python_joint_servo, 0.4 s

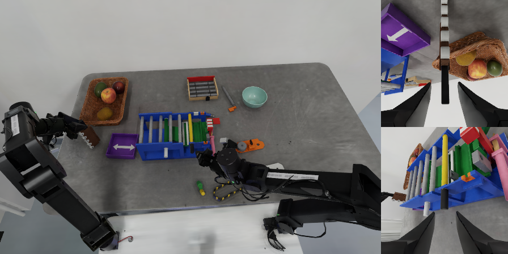R joints 57 67 29 11 15 67, 236 -34 143, 69 54 -47, 0 -65 -76, 29. L joints 33 107 89 -55 46 -111, 403 423 162, 52 -47 -71, 67 74 0, 35. Camera -134 23 865, 57 -4 -82, -8 -100 -1
right.servo_j([0.990, 1.171, 0.503, 0.187, 0.265, 1.178])
right.gripper.move(0.029)
left.servo_j([0.585, 1.865, 1.545, -0.962, 0.797, -1.945])
left.gripper.move(0.035)

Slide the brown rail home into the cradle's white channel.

right.gripper.move(0.028)
left.gripper.move(0.000)
